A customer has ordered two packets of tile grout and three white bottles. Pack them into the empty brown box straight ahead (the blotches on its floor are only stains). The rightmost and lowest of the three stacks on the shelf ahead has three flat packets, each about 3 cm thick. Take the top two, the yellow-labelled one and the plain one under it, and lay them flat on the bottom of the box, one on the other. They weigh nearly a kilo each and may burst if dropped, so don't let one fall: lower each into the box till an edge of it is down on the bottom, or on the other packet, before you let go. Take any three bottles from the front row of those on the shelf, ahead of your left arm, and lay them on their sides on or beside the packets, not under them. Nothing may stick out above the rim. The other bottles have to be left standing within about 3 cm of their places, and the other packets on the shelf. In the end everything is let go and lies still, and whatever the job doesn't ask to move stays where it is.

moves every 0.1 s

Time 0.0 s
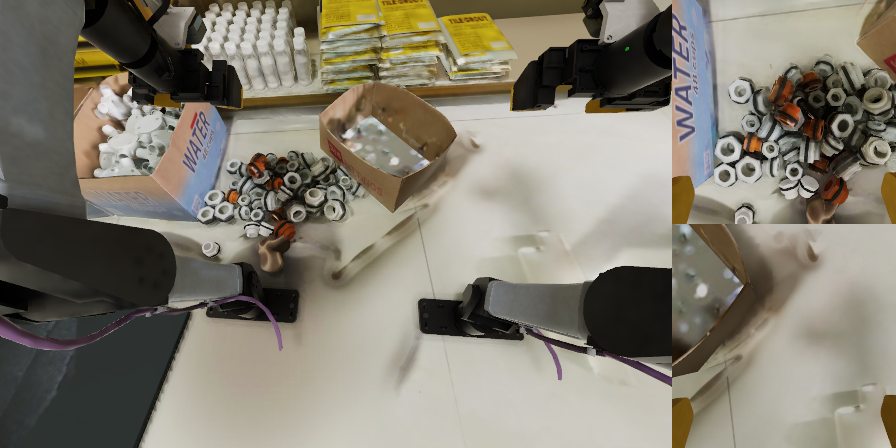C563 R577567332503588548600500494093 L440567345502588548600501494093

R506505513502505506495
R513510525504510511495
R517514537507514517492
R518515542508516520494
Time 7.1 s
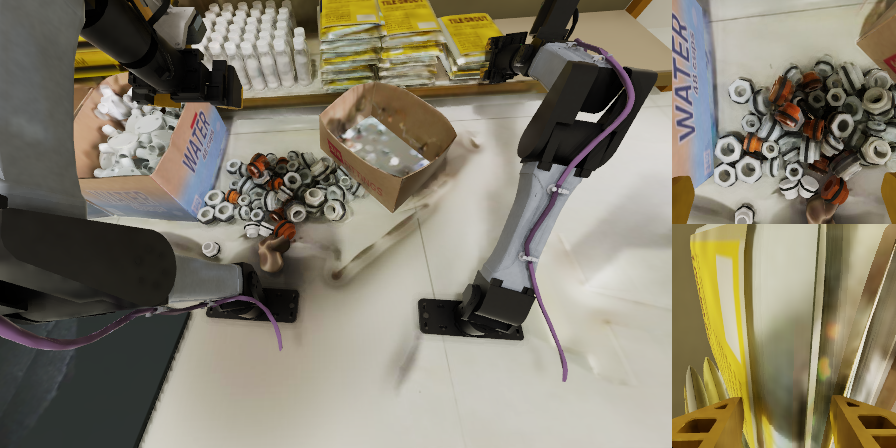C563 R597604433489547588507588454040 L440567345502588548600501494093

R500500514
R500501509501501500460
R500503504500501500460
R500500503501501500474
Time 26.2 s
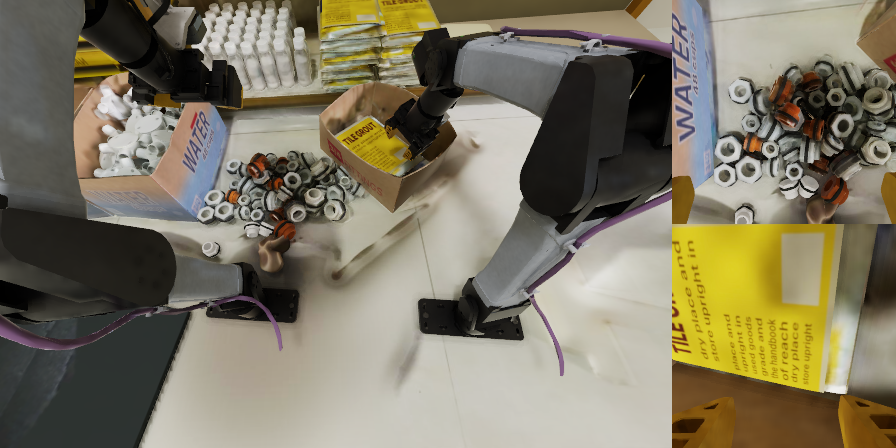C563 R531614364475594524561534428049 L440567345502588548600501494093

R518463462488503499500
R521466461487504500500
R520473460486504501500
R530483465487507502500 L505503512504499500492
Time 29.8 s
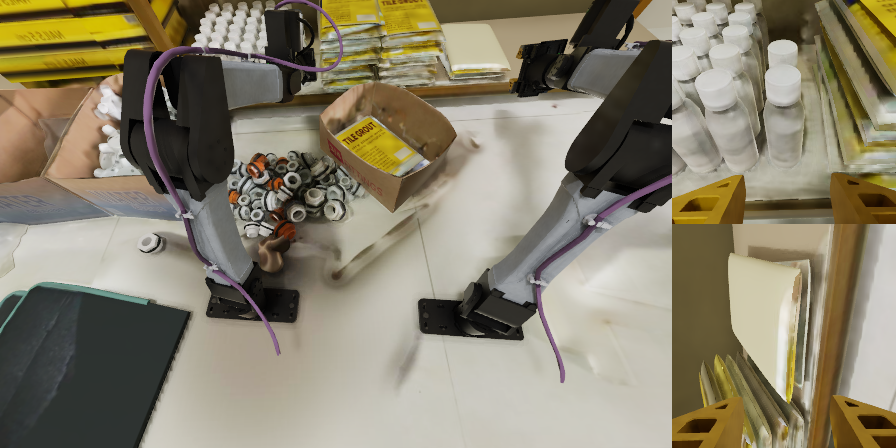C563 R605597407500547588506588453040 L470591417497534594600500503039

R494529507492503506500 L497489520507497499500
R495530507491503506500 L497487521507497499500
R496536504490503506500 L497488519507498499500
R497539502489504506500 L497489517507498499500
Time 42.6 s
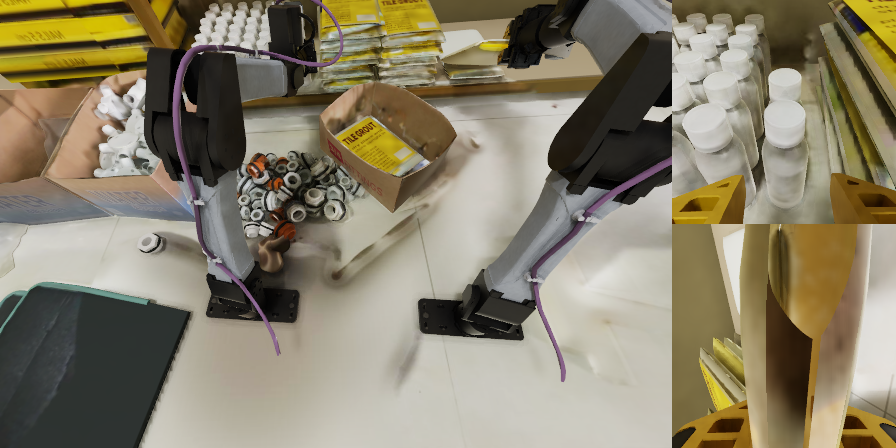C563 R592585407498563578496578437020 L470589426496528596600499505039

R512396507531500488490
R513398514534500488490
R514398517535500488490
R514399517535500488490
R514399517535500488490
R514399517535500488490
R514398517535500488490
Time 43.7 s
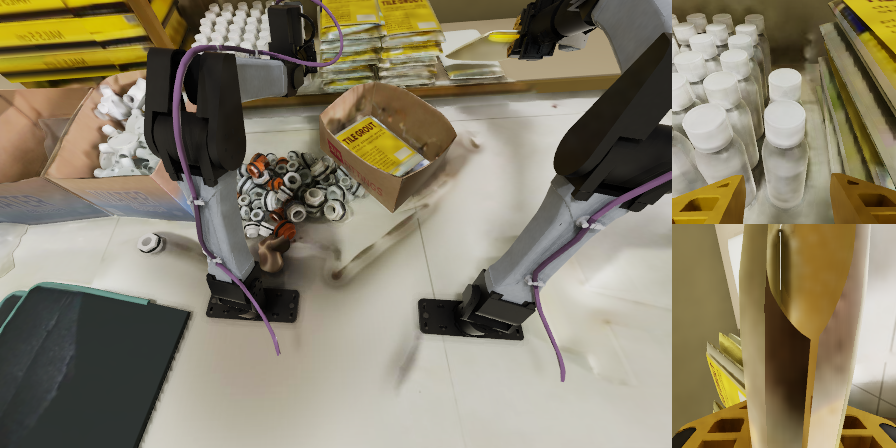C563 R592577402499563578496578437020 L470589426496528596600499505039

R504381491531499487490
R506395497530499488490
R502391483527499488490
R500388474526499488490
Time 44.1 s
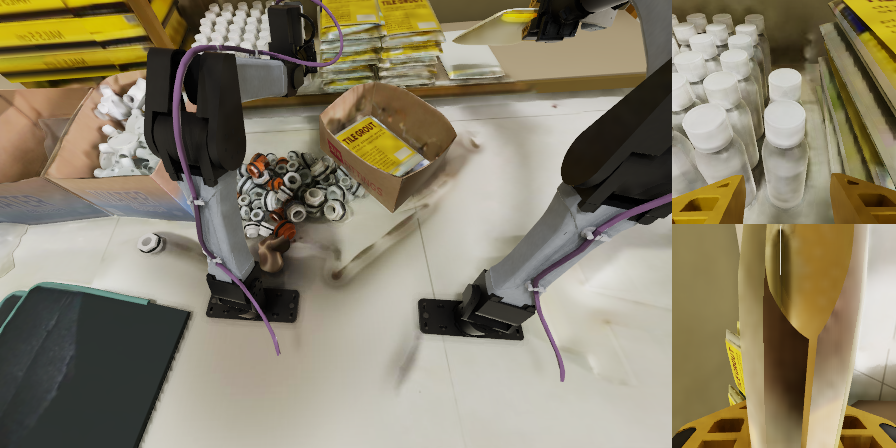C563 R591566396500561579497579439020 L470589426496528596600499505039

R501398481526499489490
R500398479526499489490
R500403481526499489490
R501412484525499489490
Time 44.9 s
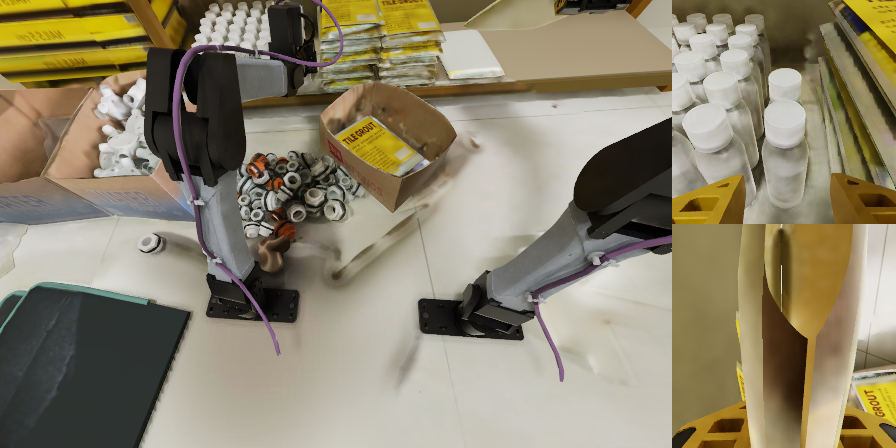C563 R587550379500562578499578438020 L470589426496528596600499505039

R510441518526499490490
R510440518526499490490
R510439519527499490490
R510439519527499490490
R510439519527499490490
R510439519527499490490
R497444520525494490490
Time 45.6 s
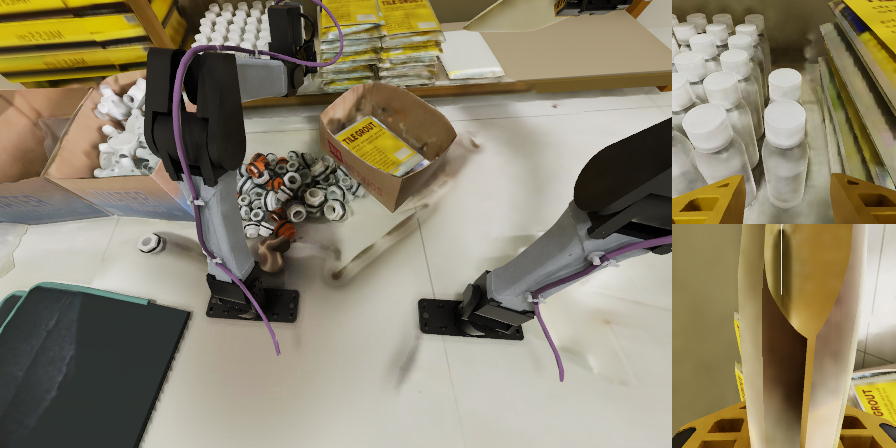C563 R587550379500563578499578437020 L470589426496528596600499505039

R460457522520482490490
R412473519514466491490
R366490509508451493490
R386490506508457496490
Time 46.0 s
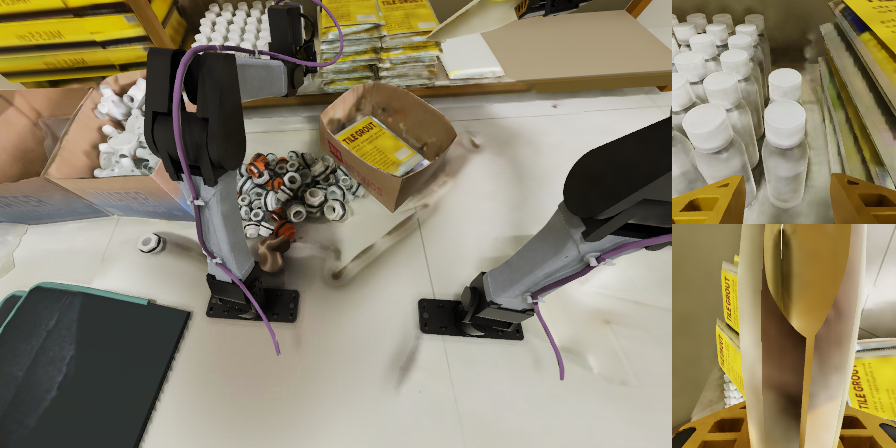C563 R564551379483565574521576438020 L470589426496528596600499505039

R383500490504454499490
R401505481502459500490
R428506484503469497490
R455503494505479500490
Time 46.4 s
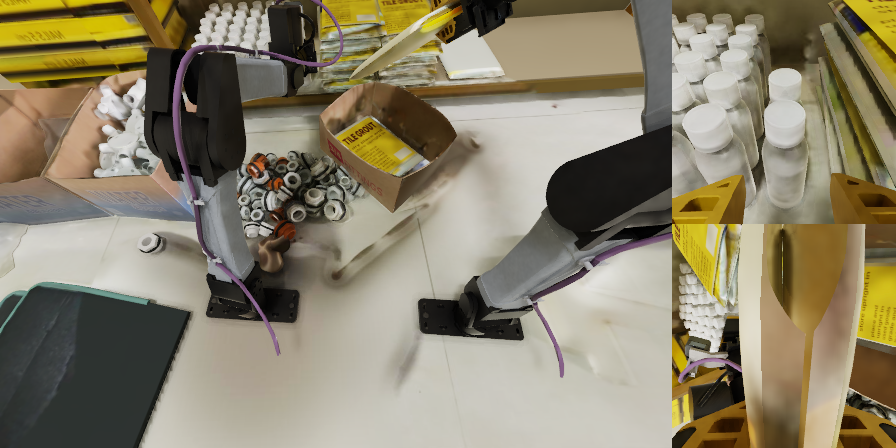C563 R534555369458570557545571445020 L470589426496528596600499505039

R475497504507488502490
R489493513509494503490
R494489517511496503490
R494489517511497503490
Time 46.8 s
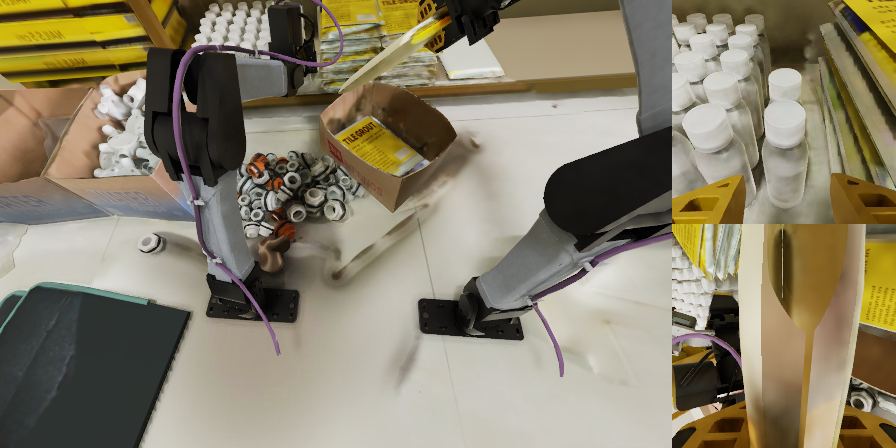C563 R531556367455572553548569446020 L470589426496528596600499505039

R494489517511497503490
R494489517511497503490
R494489517511497503490
R494490518511497503490
R494490518510497504490
R494502518509498504490
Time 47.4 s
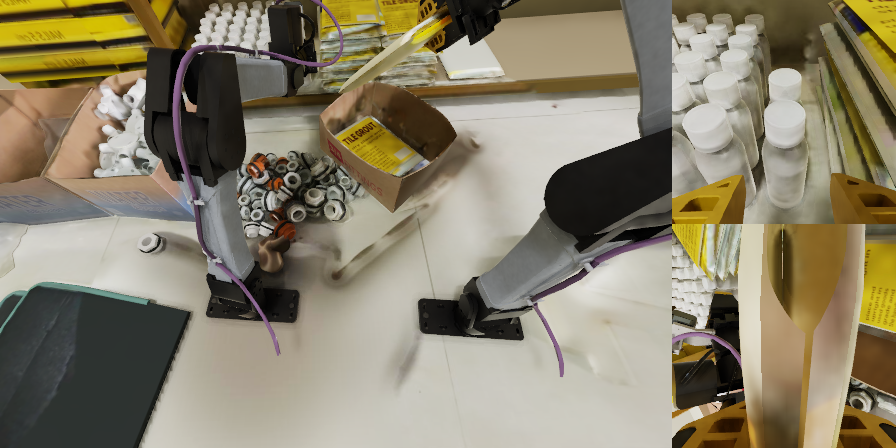C563 R531556367455572553548570447020 L470589426496528596600499505039

R494513518509498504490
R493523519508499504490
R493524523510499504490
R491523529513499505490
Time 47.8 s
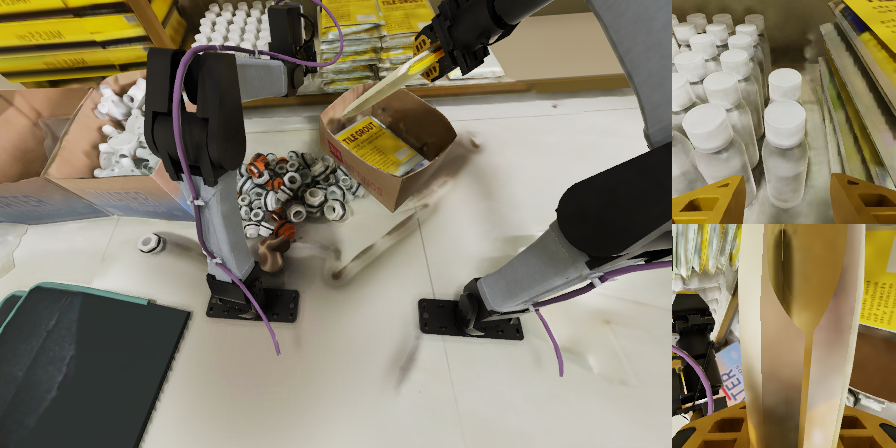C563 R532568364456576547549565442020 L470589426496528596600499505039

R490522533515500505490
R487522536517500506490
R484522537518499506490
R484518537519499506490
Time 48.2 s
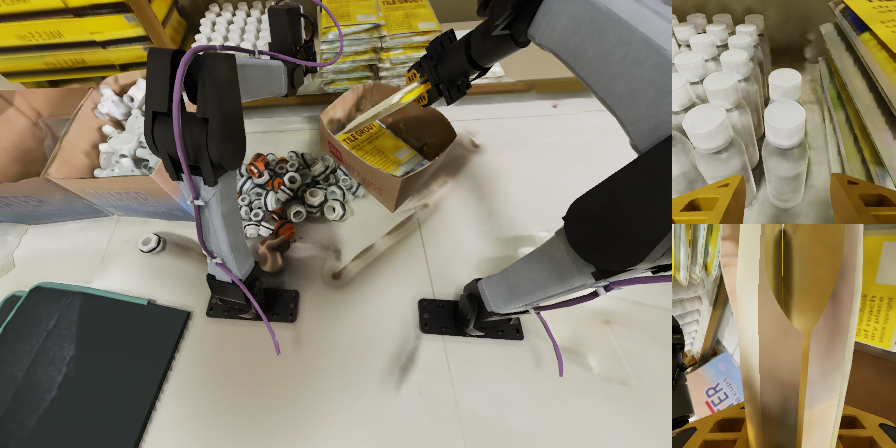C563 R532583366457576548548564441019 L470589426496528596600499505039

R483516534518499506490
R482516531518498507490
R484514528517498507490
R486513525516499507490
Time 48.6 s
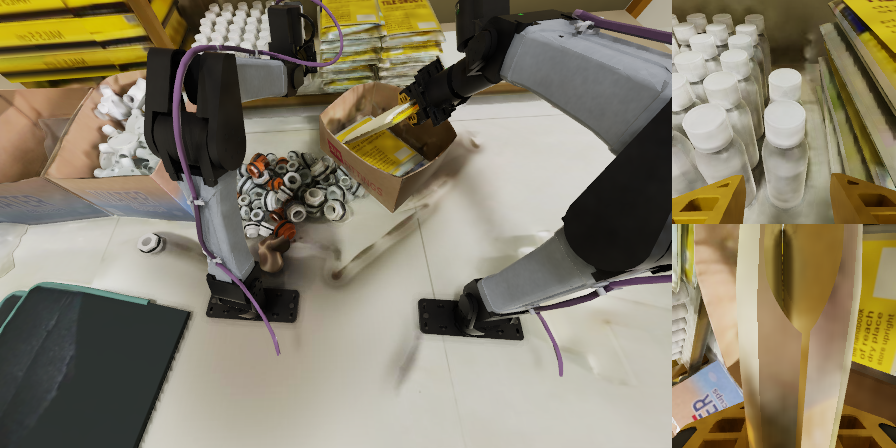C563 R531595368457576549548565441019 L470589426496528596600499505039

R487510522515499506490
R487510521515499506490
R487508521515498506490
R488511518512498506490
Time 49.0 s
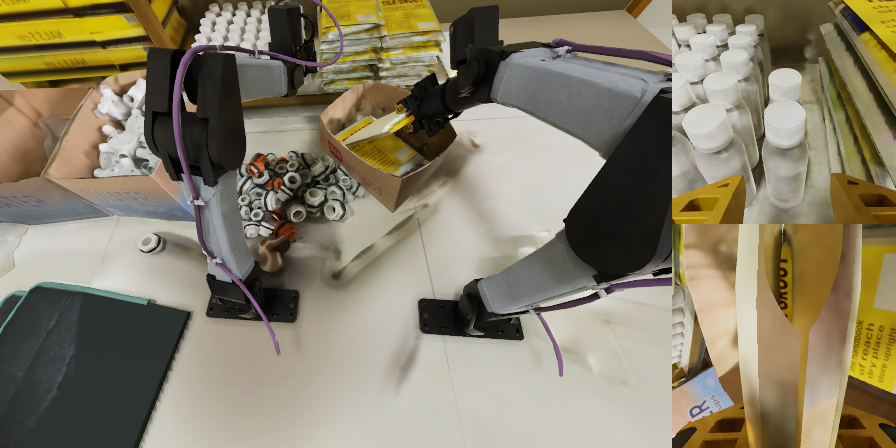C563 R530600369456573553546569444019 L470589426496528596600499505039

R489514515509499505490
R490512513508499505490
R491514511506499504490
R492516509505498503490
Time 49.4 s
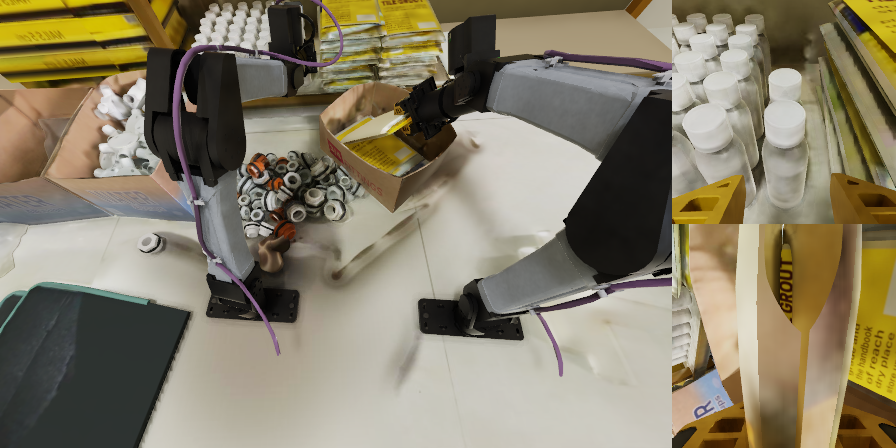C563 R529601370455570555545571446019 L470589426496528596600499505039

R492518509505498503490
R492519508504499503490
R493521507504499502490
R494523506503499502490
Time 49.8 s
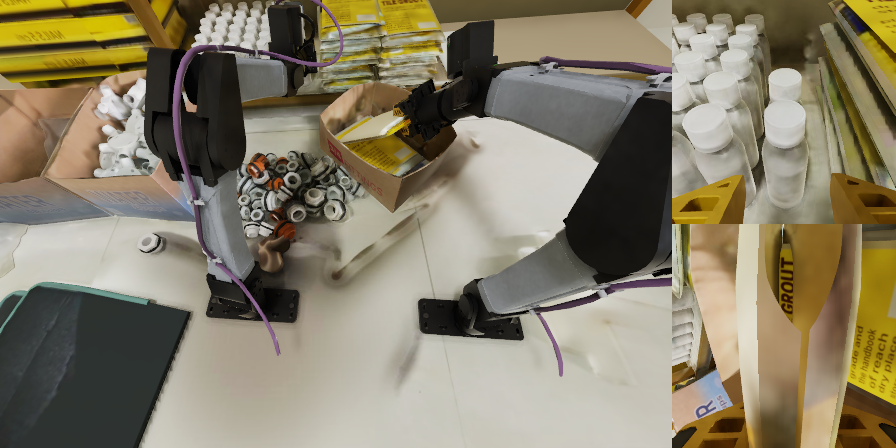C563 R529602371454568557544573448019 L470589426496528596600499505039

R494522506
R494521505
R494520505
R495520505
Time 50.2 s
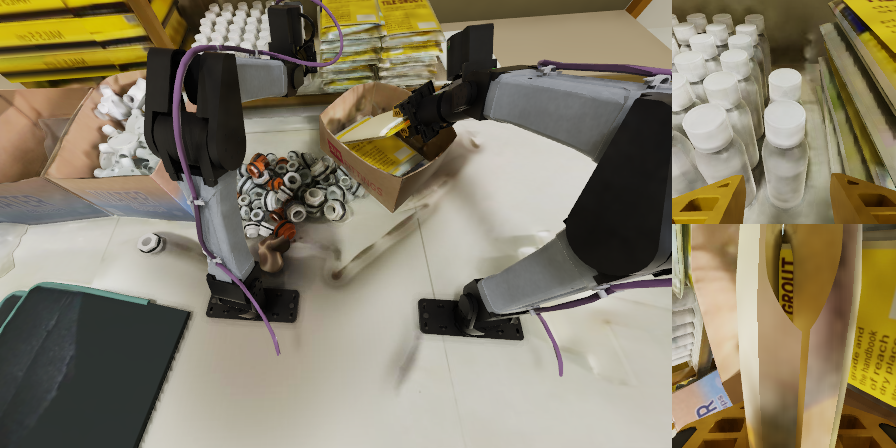C563 R529603371453568557543574448019 L470589426496528596600499505039

R495520505
R495520505
R494520505
R495520505
R495519505
R495518505
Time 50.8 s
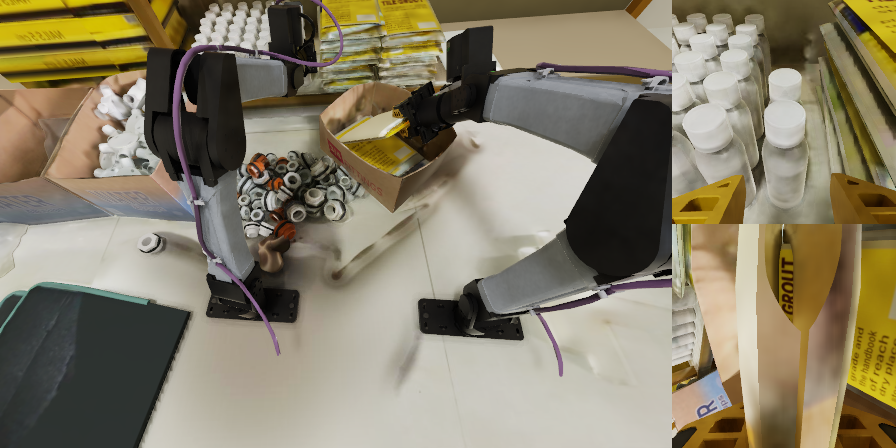C563 R529603371453567558543574449019 L470589426496528596600499505039

R495518505
R496522496493499498515 L499506511
R498525487485498496515 L499511522501499499500
R499534482479498492526 L498511529
R501541479474498488514 L498509530502500499500
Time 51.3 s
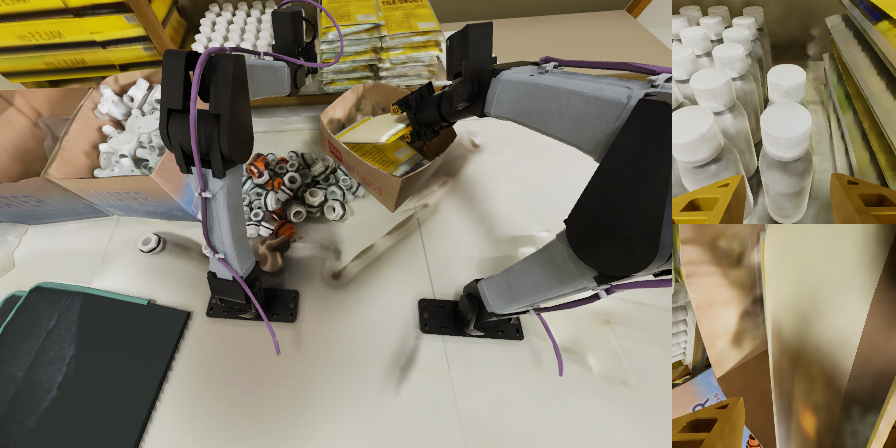C563 R529603369454571553545570445043 L470593431495528596600499506039

R503552480471499485510 L499500525503500499500
R506564478468499482500 L500494521504501500500
R511570471467499481500 L501494516503501500500
R513571465467499481500 L502497512
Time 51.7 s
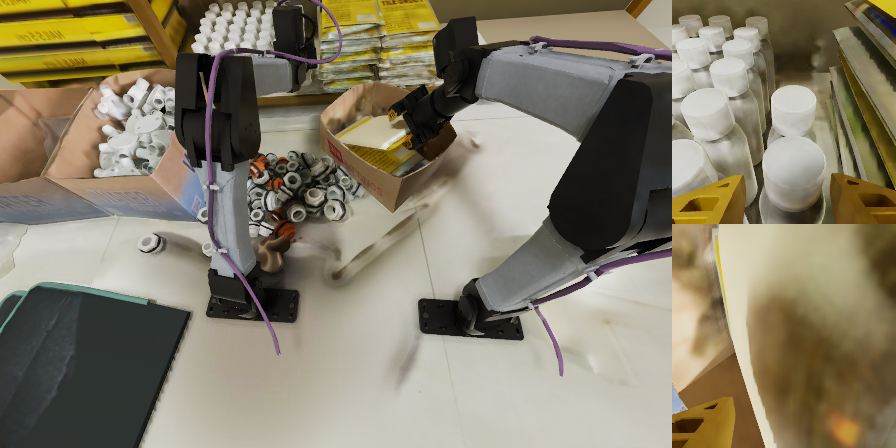C563 R530609366463584540552554434049 L469593438494525597600498507039

R516566461468499481500 L502500508501501500461
R518559459469498482500 L501501504500502500461
R521543458472498484500 L501502502500502500474
R523533455473498485500 L501502502500502500474
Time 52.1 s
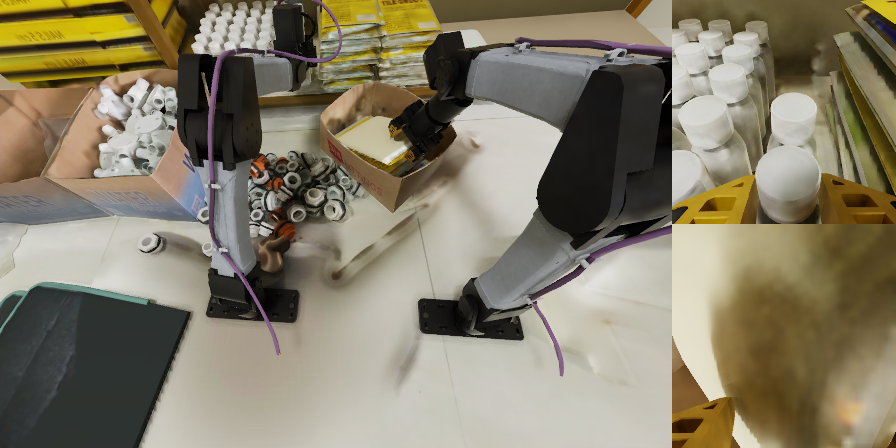C563 R532615362471592528558540429050 L469592438494524597600498507027

R522514457476499488500 L502491497500502500474
R518495464481500493500 L503481491
R516484468484501495500 L504475478497502498490
R515480472487501497500 L504469465495502496490
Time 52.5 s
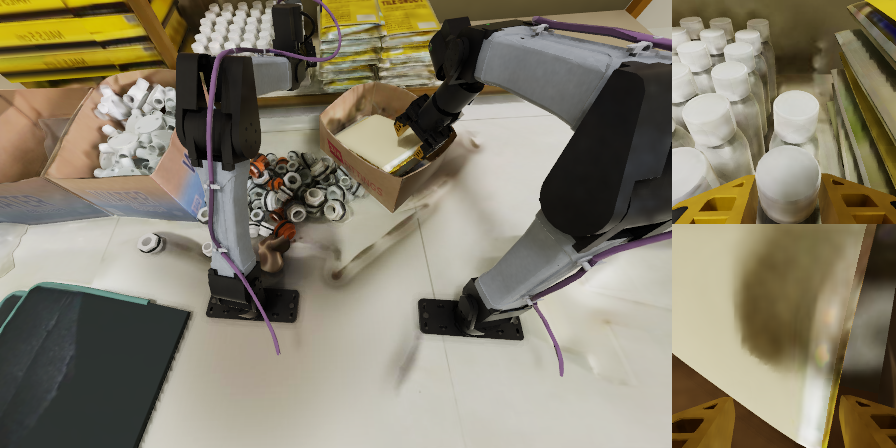C563 R535607359474593526560537428050 L468592437494527596600498507027

R513481475488501498500 L504463456494502494490
R522494469485504498500 L510463455493502490490
R531506464482507498500 L517470456490503488490
R536511464482509498500 L522483457487504487490
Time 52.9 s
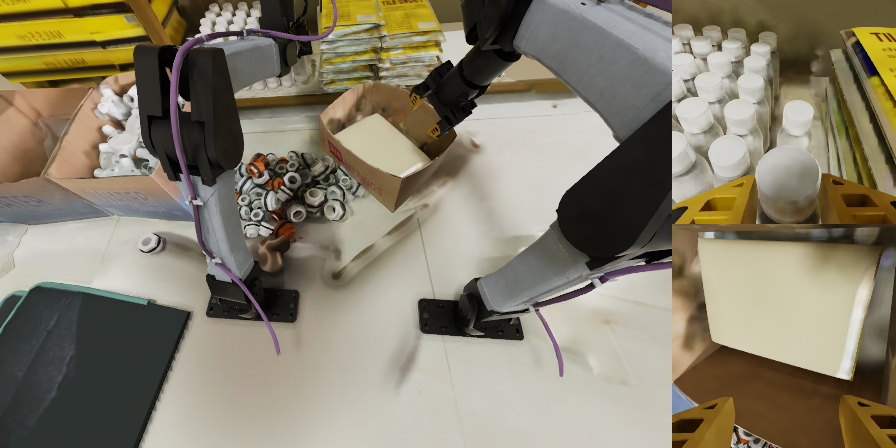C563 R541593359474590535555544429050 L468580426495531595599491508027

R538508466484510498500 L528497461483504486490
R536505469486510499500 L530503466482504486490
R536506471487510500500 L531503470482504485490
R536507472487510500500 L532495474484503485490
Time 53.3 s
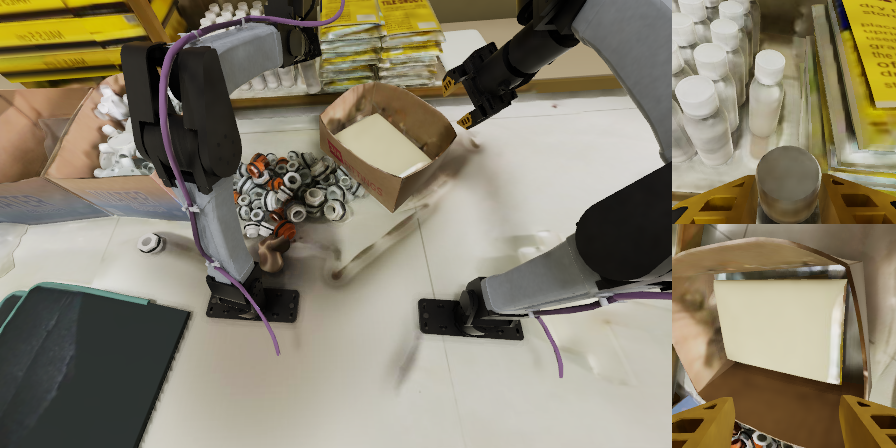C563 R553583357478587544547549426050 L475583419501547588598481509027

R536508473487510501500 L533488477486503484490
R534508474487509502500 L533490478486503484490
R534508475487509502500 L534498478484503485490
R532508476487509503500 L534506478483503485490
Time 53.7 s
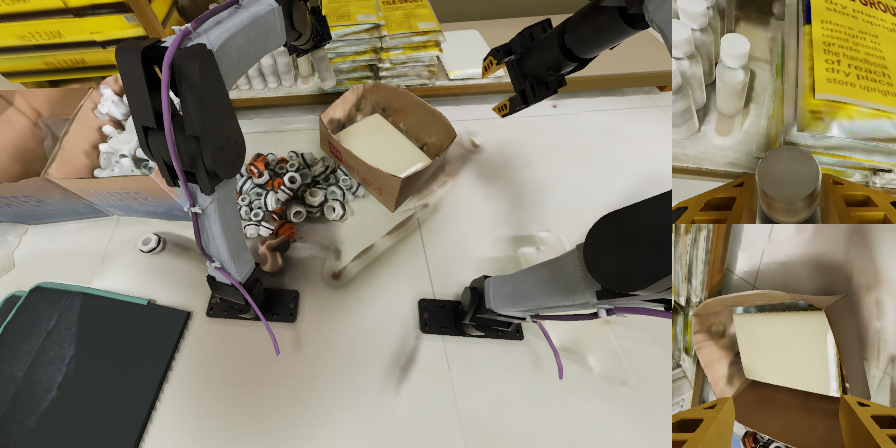C563 R566574355484584552538554425050 L483578415510553584594468510027

R531510477487509504500 L534512479481503486490
R519519479485506505500 L539517477478503484490
R507528481483503505500 L543518475476503482490
R497535484481500506500 L548518471475504481490
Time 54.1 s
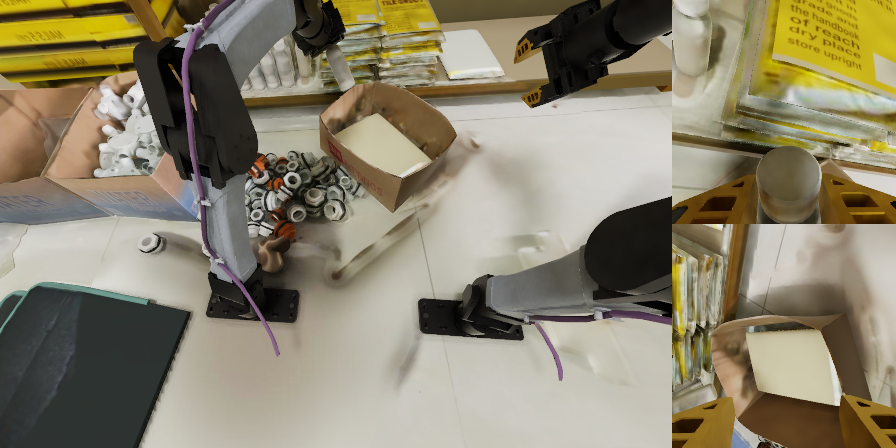C563 R574569353488581557533557425050 L493579412520563575588455514027

R496536485481499506500 L550519468474504480490
R496536486482500505500 L551520466473504480490
R497536487482500505500 L550522466473503481490
R498536487482500505500 L538518470478503486490
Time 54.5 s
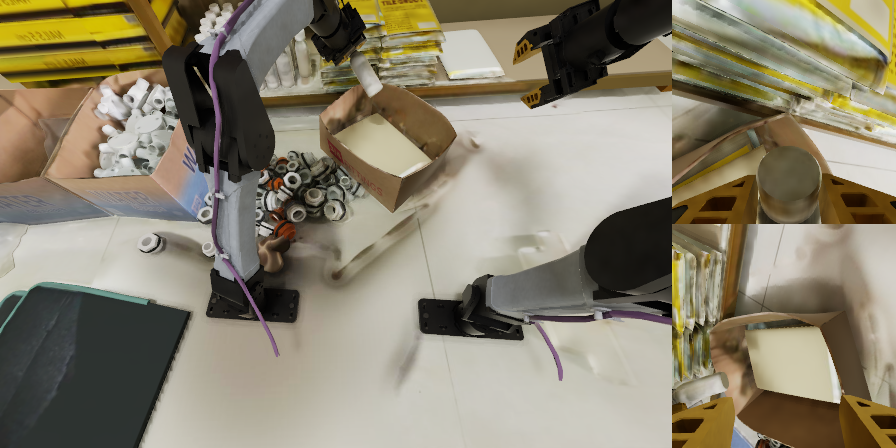C563 R573569353487582556533557425050 L506583406534571561580443521027

R498536487482500505500 L537519470478503486490
R498536487482500505500 L539518469479503485490
R498536487482501505500 L536515473481502487490
R498536487482501505500 L541516471481503486490
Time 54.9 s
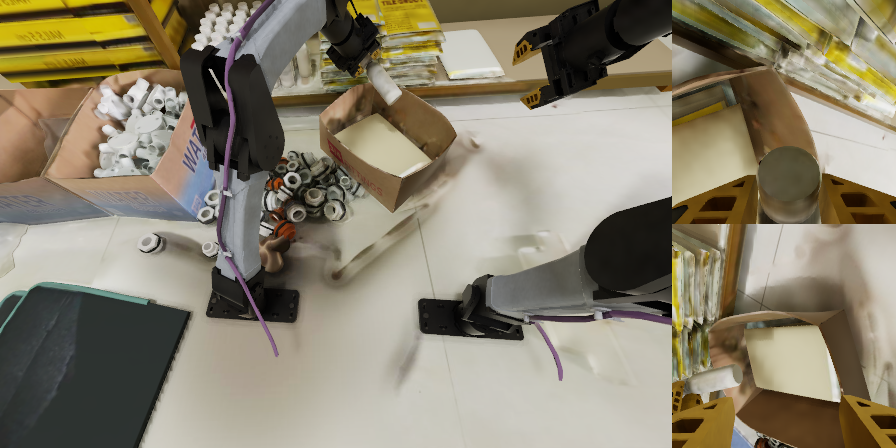C563 R573569353487582556533557425050 L515587401544574550572437530026

R498535488482501504500 L544517470480503485490
R499534489483501504500 L539515472482503486490
R499534489483501504500 L539519472481503487490
R499534490484501504500 L540524473480503487490
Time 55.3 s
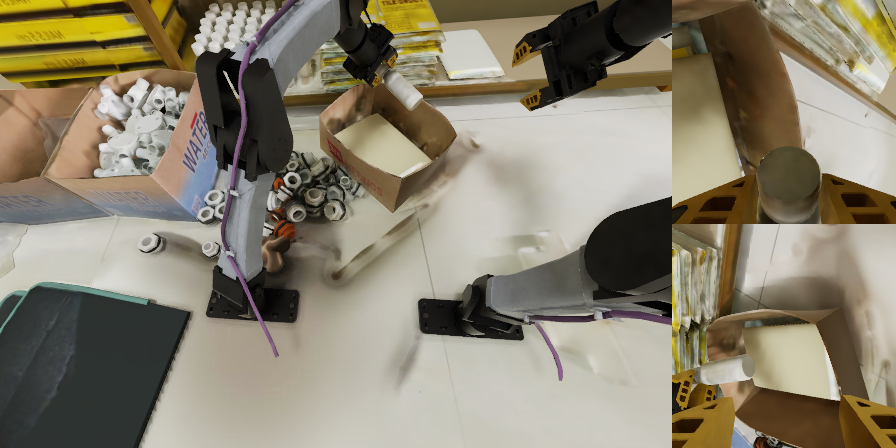C563 R573569352487582555533556424050 L525590395554574539564433538027

R499534490484501504500 L539528474480503488490
R499534490484501504500 L534538477481503492490
R499533490484501504500 L528545479482502495490
R499533490484501504500 L522546482484502498490
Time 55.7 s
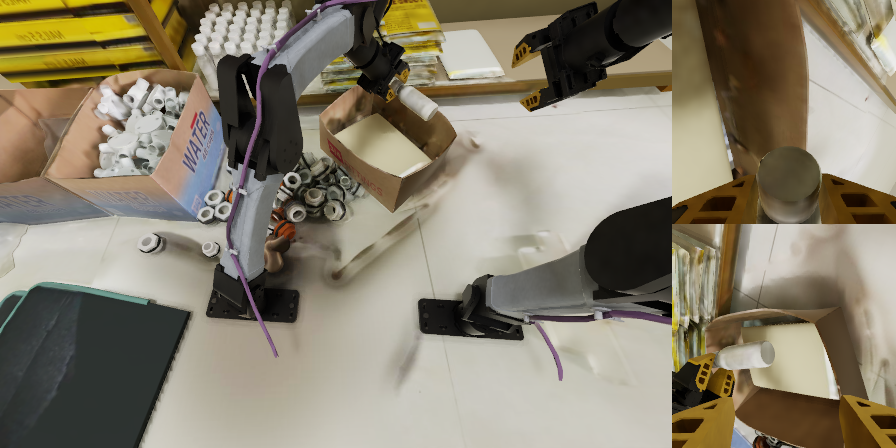C563 R573570352487583554533556424050 L533599392559575529560435546027

R499532491484501504500 L516551485485502501490
R500531492485501504500 L511550487487502503490
R500530493486501503500 L508548488489502504490
R500528493487501503500 L507536487491502503490
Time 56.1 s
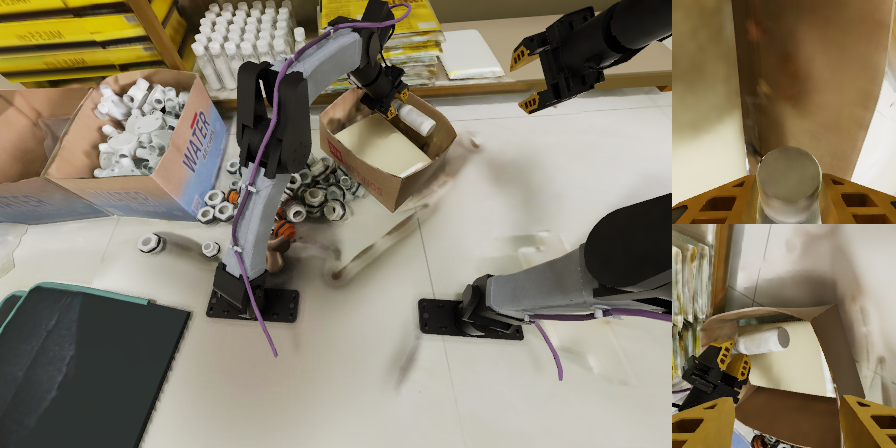C563 R573571352486584553533554423050 L535611391557579522561441552027

R500528493487501503500 L506532487492502503490
R500528493487501503500 L506530487492502504490
R500528493487501503500 L505531488493502504490
R500528493487501503500 L505531488492502504490
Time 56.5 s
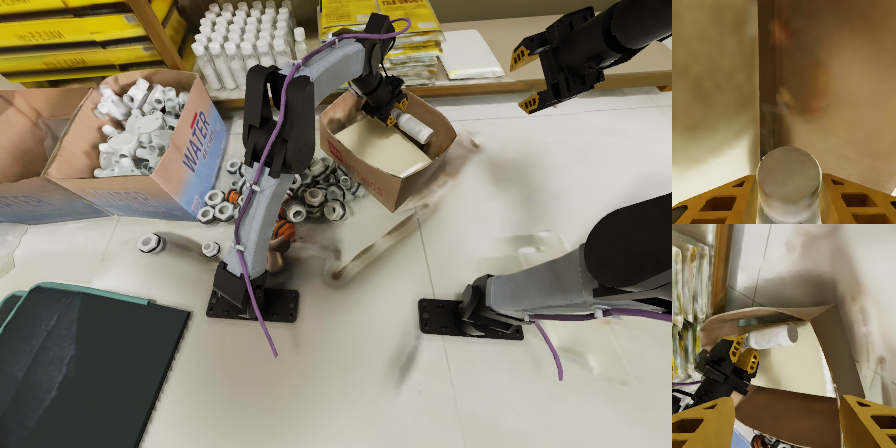C563 R573571351486584552533554422050 L535617391556581519563444554027

R500528493487501503500 L504525489493501504490
R500525493488501503500 L504521489494501504490
R500517494492501502500 L504518490495501504490
R500507495496501500500 L504516490495501503490
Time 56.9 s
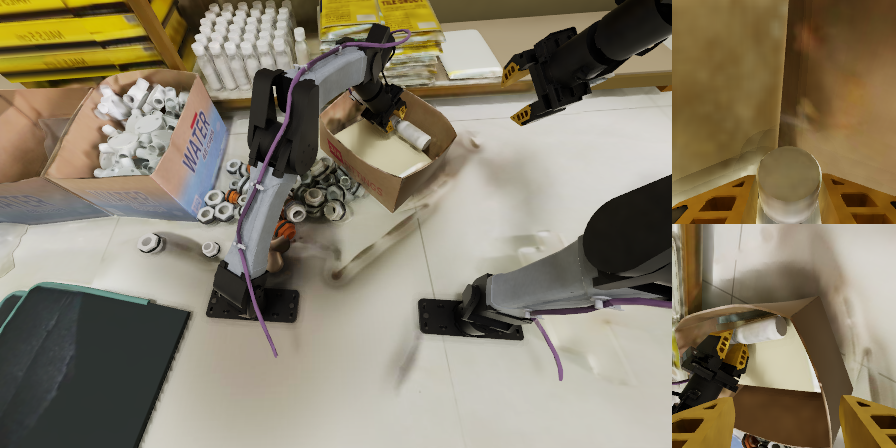C563 R572577350483588544531547418050 L535622390554582517564447555027

R501502497 L503516490495501503490
R501501497 L503513491496501503490
R500501497 L503511491496501503490
R500501497 L503509491496501503490
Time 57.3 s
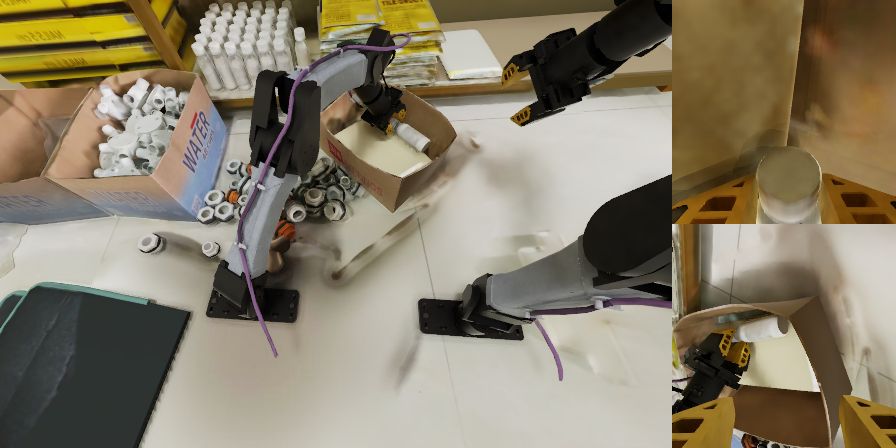C563 R572577350483588544531547418050 L535624390553583516564448556027

R500501497 L504508491496501502490
R500501497 L504507490497501502490
R500501497 L503506490497501502490
R500501498 L503507490496501502490
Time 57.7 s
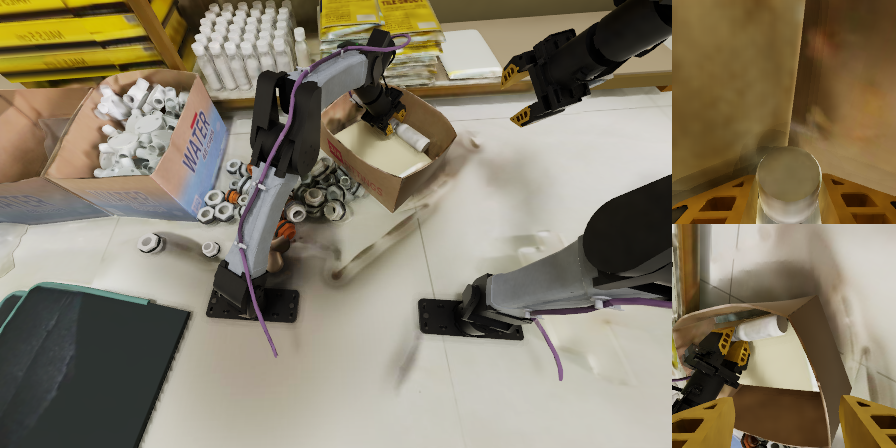C563 R572577350483588544531547417050 L536624391553583516564448556027

L503507490496501502490
L503506490496501502490
L503506490496501502490
L503506490496501502490
L503506490496501502490
L503506490496501502490
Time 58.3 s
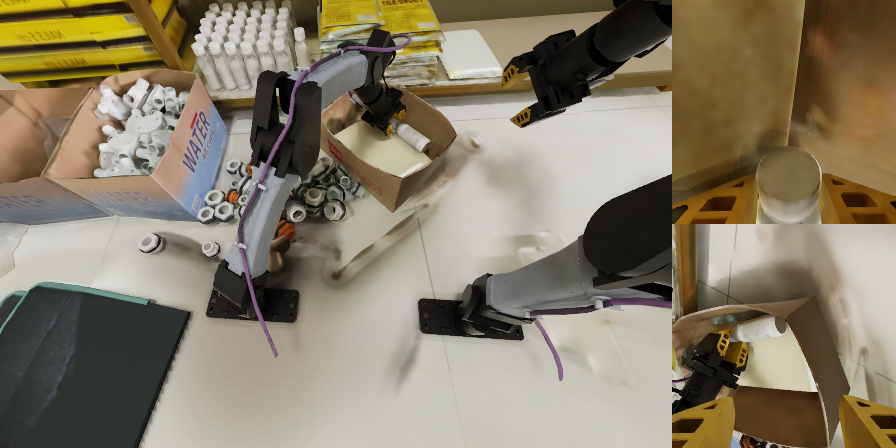C563 R572578350484589543531546417050 L536624390553583516565448556027

L503506490497501502490
L502505492497501502490
L500504495
L498504497
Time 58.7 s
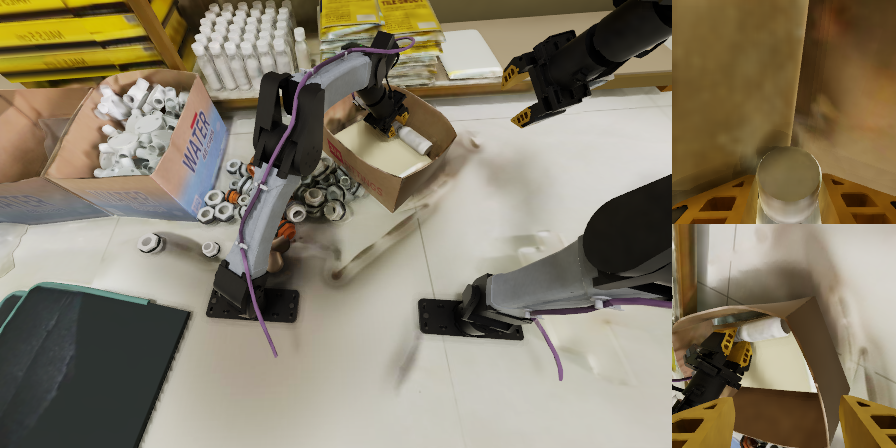C563 R573578350484589543531546417050 L537625389553584514566449556027

L497503498
L497502498
L497502498
L497502498
L497502498
L497502498
L497502498
L497502499
L498502498
L498502499499500501514
L498502499499500501513
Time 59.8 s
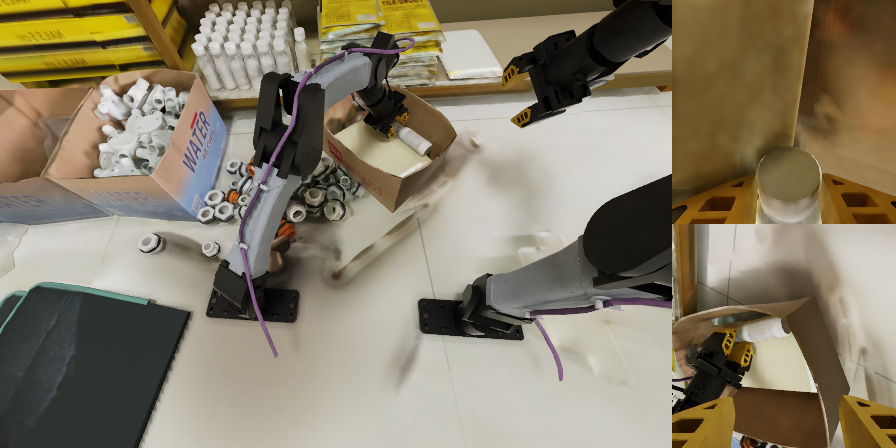C563 R573578350484589543531546417050 L537625389553584514566449556033

L498501499499500501512
L496505497
L497505497
L497505497
L490492496499500501500
L484478496499500500500
L482456497502500496500
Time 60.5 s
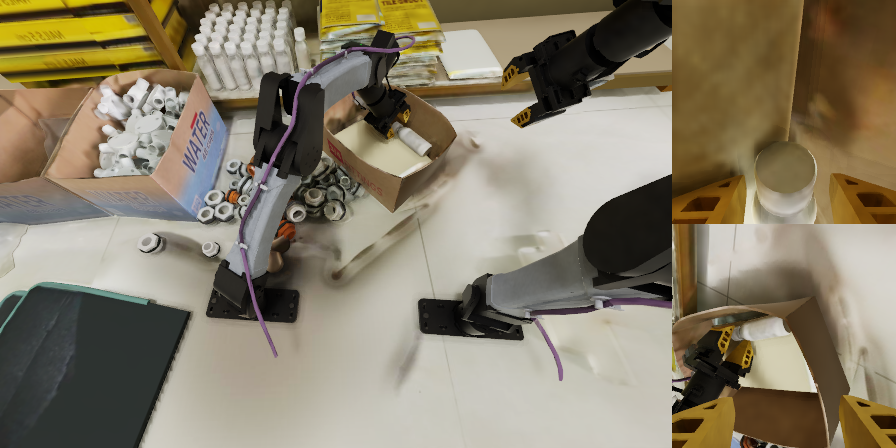C563 R573578350484589543531546417050 L537624388553584514566450556039

L483433497506500492500
L477415502512500492500
L483426502512501493500
L481428503514502496500
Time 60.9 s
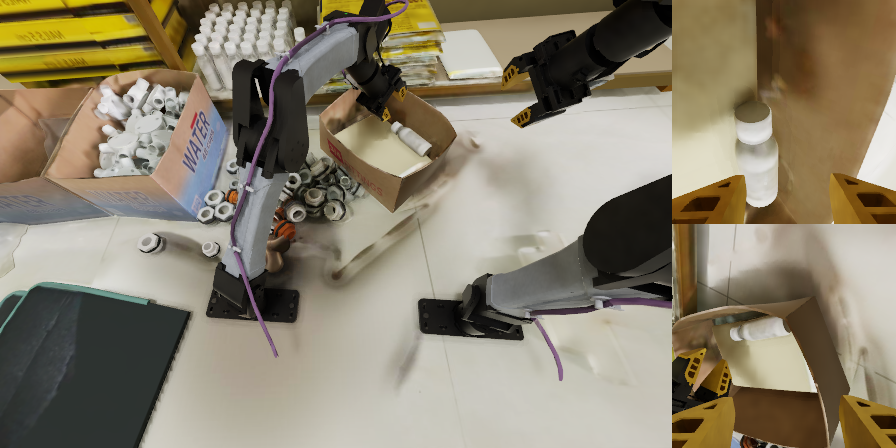C563 R573578350484589543531546417050 L532607389556580521562443554039

L473445505516502504500
L463450509519500510500
L454449513523499515500
L450447516526498517500
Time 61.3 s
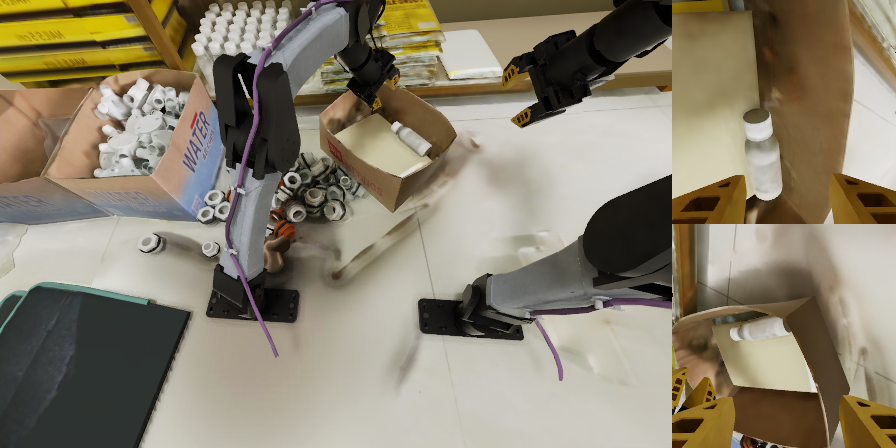C563 R573578350484589543531546417050 L524599391548582530568443547039

L449451516526498519500
L449456516525498520500
L448464514524498522500
L447469514523497523500
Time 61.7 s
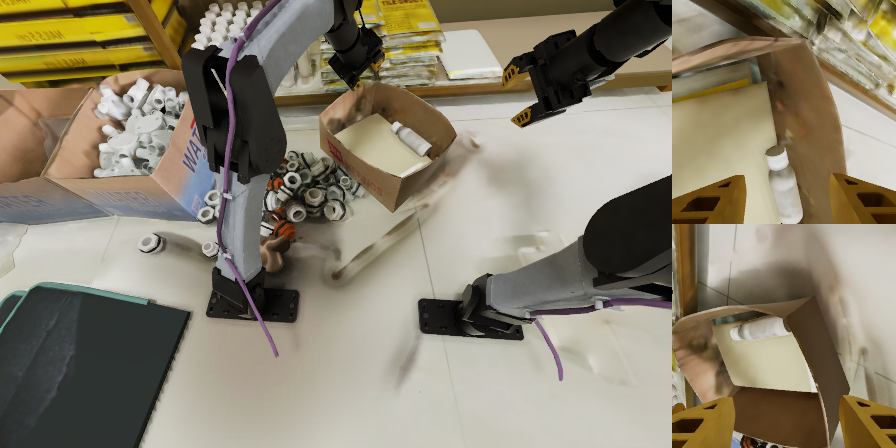C563 R573578350484589543531546417050 L512590395532582547577448537039

L447471516524497523500
L448467520526497522500
L448467522528497521500
L449466524529497521500
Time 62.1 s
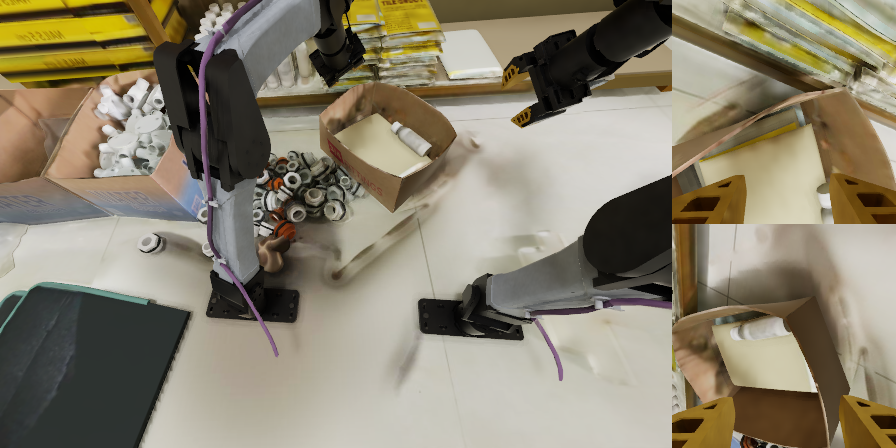C563 R573578350484589543531546417050 L498590398514579560587461532039

L450467524530497521500
L451467525531497521500
L451468525531497521500
L451468525531497521500
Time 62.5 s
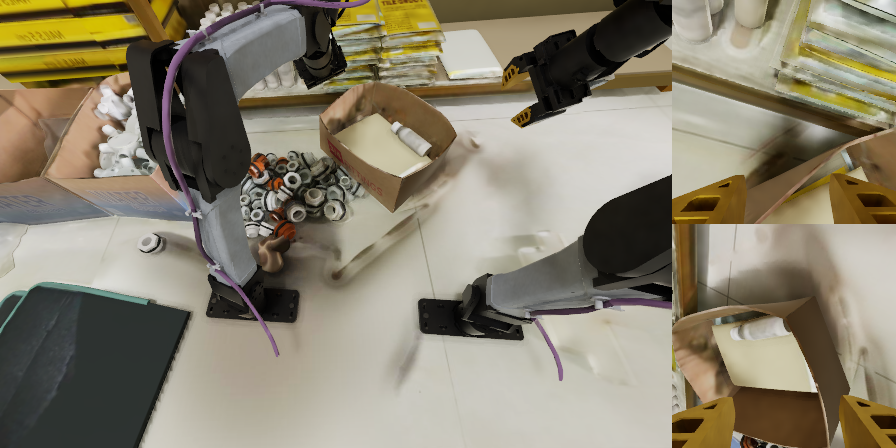C563 R573578350484589543531546417050 L485592402497569573593476526039

L452466525532496520500
L452465524533496520500
L452464525533496520500
L451462527534496521500
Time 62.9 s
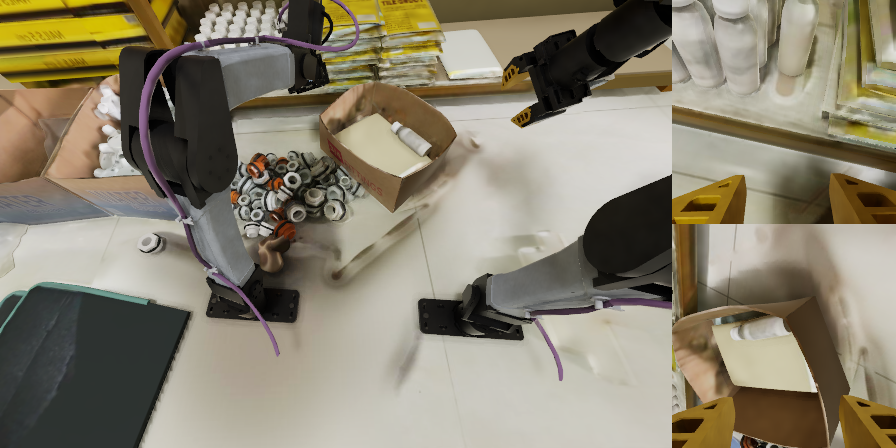C563 R573578350484589543531546417050 L473595407484553584597490524039

L457462531530497517500
L465463530526497513500
L474468529522498510500
L483481520515498507500
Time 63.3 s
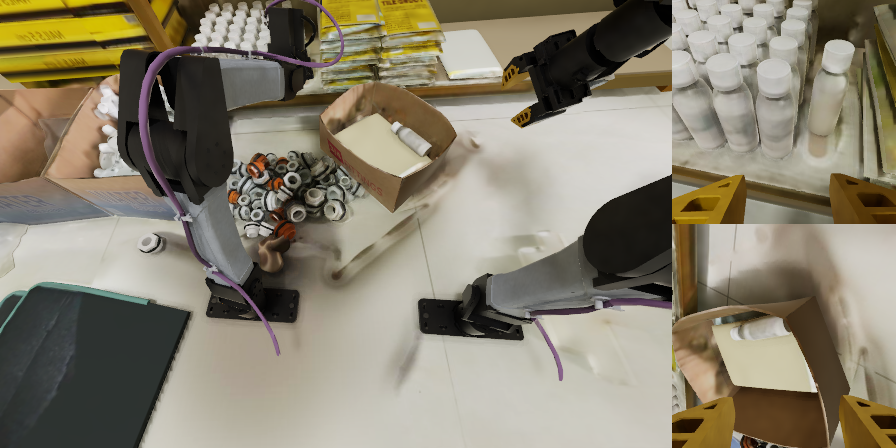C563 R573578350484589543531546417050 L464590415478534591597497524039

L487491517510499505500
L489490515508498503500
L489488516508498502500
L490486516508499501500
